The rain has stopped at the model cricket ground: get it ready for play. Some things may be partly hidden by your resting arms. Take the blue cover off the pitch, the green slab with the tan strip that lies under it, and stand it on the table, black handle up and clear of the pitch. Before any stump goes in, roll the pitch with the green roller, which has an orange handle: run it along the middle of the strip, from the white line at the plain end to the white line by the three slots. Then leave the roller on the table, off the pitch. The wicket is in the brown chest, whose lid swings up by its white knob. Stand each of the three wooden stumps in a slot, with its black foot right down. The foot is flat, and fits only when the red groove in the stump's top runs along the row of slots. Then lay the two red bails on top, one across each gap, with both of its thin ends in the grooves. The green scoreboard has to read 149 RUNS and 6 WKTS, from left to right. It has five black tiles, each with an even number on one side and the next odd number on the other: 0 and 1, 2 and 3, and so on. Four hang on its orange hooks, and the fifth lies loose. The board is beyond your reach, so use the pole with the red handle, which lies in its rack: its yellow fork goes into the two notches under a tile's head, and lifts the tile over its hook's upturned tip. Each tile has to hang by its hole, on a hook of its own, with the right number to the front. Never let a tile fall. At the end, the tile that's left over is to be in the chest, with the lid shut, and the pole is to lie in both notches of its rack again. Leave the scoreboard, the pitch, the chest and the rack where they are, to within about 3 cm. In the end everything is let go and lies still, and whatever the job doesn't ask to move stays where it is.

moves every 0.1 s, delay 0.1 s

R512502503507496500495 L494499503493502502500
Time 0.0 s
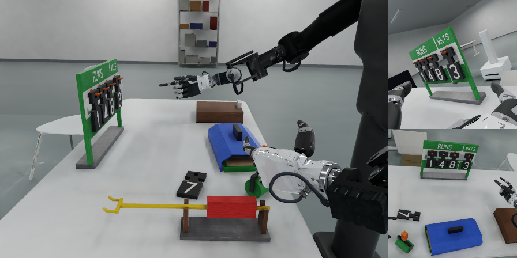C520 R477551514421484442440539570095e592519524 L540550383504469595410540517095e601500328

R523505506515493501495 L489498505485503505500
R529509513518493501493 L485494505483504507500
R529508512517493501493 L485494505483504507500
R528507512517493501493 L485494506483504507500e501489497
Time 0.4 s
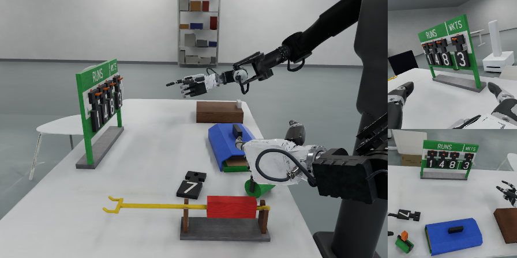C520 R488553515428497430431521570086e599519533 L535551385511493599408538512095e600495327

R528507511517492501493 L485494507483504507500e500490498
R528507511517492501493 L489500506483503505500
R529507511518492501493 L486496507483504506500
R529506511518492501493 L485495507483504507500
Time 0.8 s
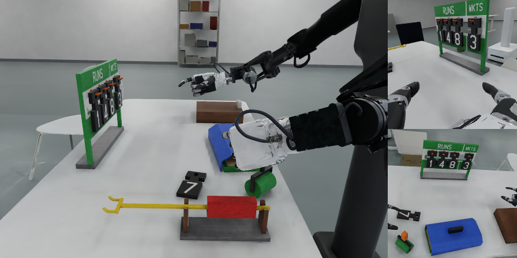C520 R499556518438514423423502563074e606515543 L530550387516520597406533508095e599491326

R528506511517493501493 L485496508483504508500
R528506511517493501494 L486498508483505507500
R528506510517492501500 L486499509483505507500
R528506510517492501500 L486500512484504507495
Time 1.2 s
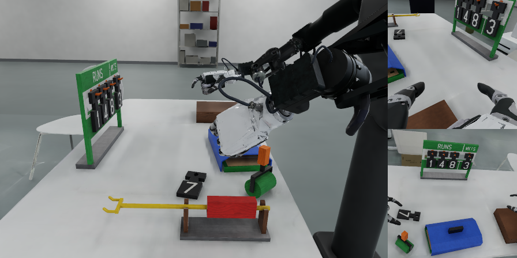C520 R511559522446533422416486552065e613510550 L524551389518547586404526506095e596488328

R528506509518492501500 L487502513484504506495
R528506509518492501500 L488506513484505506493
R528505510517492501500 L488507514484505507493
R528505510517493501500 L489509515484505506493
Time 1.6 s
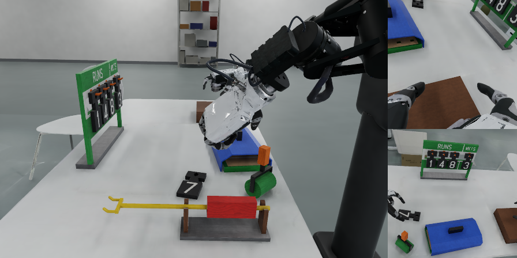C520 R523562525455552427411472535065e618503555 L519555392517569570402519505087e590488331

R527506509517493501500 L489510515484505506493
R528506509517492500500 L489512516484505506493
R528506509517492500500 L490514517484505506495
R527505510517493501500 L490515518484505506500
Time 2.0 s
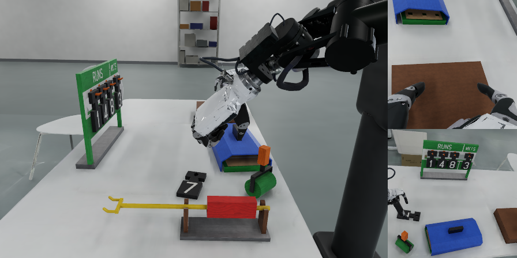C520 R536565528463570439408463514065e623495559 L513562396514588546401512507076e581491338

R527505509517493501500 L491516519484505506500
R528506509517492501500 L490516518484505506500
R528505509517492501500e516488504 L490517518484505506500
R516503506510496500500e514496502 L492513516488504505500e480499527
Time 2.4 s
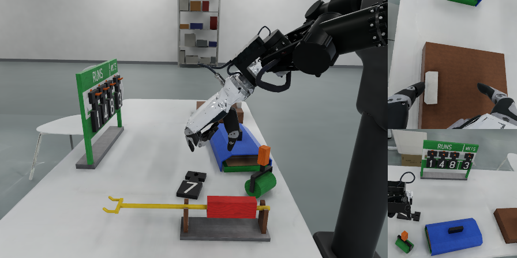C520 R545566531467582453409459494065e627491560 L509568399509597524401506510076e573492347

R507503504 L495509515491503503500e481485526
R503502501 L491502511492502504500
L488499513493503505500
L488503514490504506500
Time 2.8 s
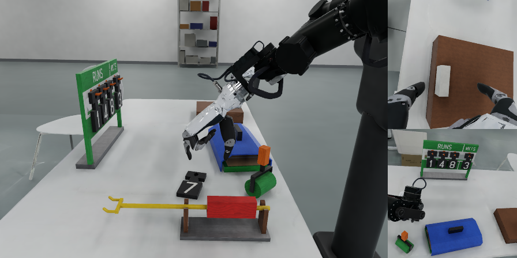C520 R547567532468583454408461494065e630490561 L508575402506599508401505512076e565487361

L490507515489504506500
Re506505500 L488501520491505506500
Re507506499 L493500515495503503500
R504505500 L495501511496502502500
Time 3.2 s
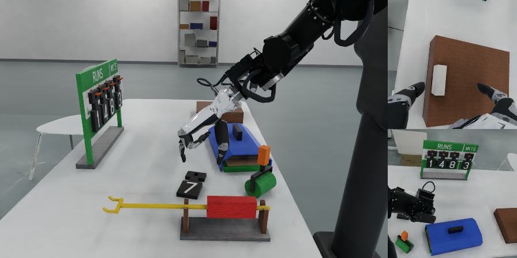C520 R547567532468583454408461493065e631490561 L505577406501600497401502515076e560482374

L496504506494502502500e498497526
R497498500 L496504508495502502500
L496502510496503502500
L498504505496502502500
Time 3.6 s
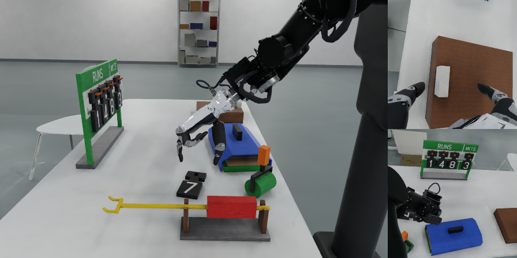C520 R547567532468583454408460493065e632491561 L503579407498599489402500518076e560482383

Re507506499 L498504505496501502500
Re507506499 L497503506496501502500
R504504500 L498502507497501501500
L499501505
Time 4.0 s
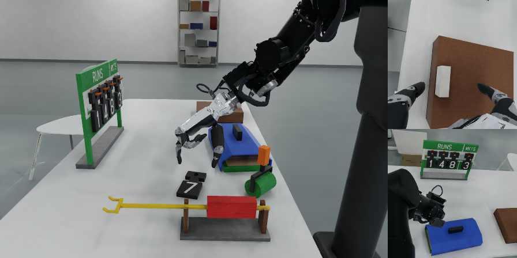C520 R548568532468583454408461494065e633492561 L503580408497599484402500518076e560483388

R498497501 L500500502
R498498501
hold
hold
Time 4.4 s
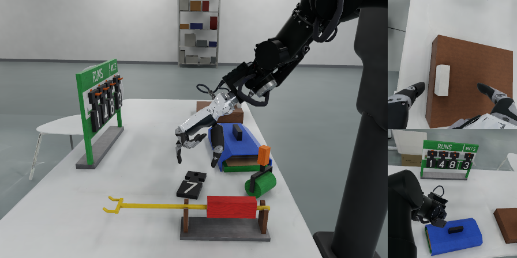C520 R547567532468583454408461494065e633492561 L503580408497599484402500518075e560483389

hold
hold
L500506499500501500495
L500512498500501500495
